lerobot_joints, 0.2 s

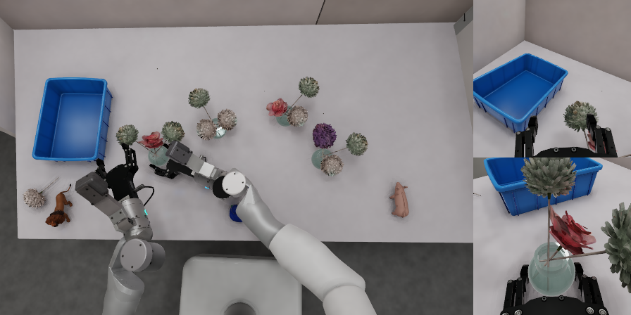R joints 43 -5 -67 -44 33 2 17, 535 190 21, 44 83 -34, 89 -46 0, 60. L joints 5 22 17 -115 -38 10 59, 505 272 154, 88 39 -26, 45 -87 23, 66. Camera 295 -15 895, 25 -1 -97, -4 -100 0
{"right_j1.pos": 43.1, "right_j2.pos": -5.1, "right_j3.pos": -66.8, "right_j4.pos": -44.1, "right_j5.pos": 33.2, "right_j6.pos": 1.8, "right_j7.pos": 16.7, "right_grip.pos": 82, "left_j1.pos": 5.0, "left_j2.pos": 21.8, "left_j3.pos": 17.1, "left_j4.pos": -115.1, "left_j5.pos": -38.3, "left_j6.pos": 9.6, "left_j7.pos": 58.7, "left_grip.pos": 91}

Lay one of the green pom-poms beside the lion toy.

{"right_j1.pos": 43.1, "right_j2.pos": -5.1, "right_j3.pos": -66.8, "right_j4.pos": -44.1, "right_j5.pos": 33.2, "right_j6.pos": 1.8, "right_j7.pos": 16.7, "right_grip.pos": 64, "left_j1.pos": -0.2, "left_j2.pos": 16.6, "left_j3.pos": 20.7, "left_j4.pos": -109.0, "left_j5.pos": -35.1, "left_j6.pos": 7.7, "left_j7.pos": 61.7, "left_grip.pos": 92}
